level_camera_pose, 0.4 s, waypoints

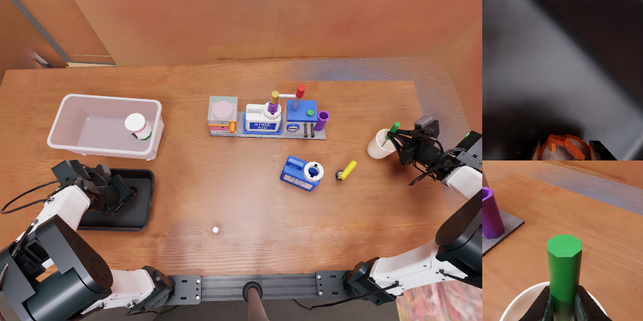R 429 691 340, -47 40 79, 86 -2 52, 13. L -346 779 189, 16 94 32, 73 -33 60, 29. Camera 801, -1 94 35, 100 1 0
R607673335453540579586498552013 L413695297516594532573467560029

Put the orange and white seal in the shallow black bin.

R607675334454541578586500551000 L412696297514595529573470561000
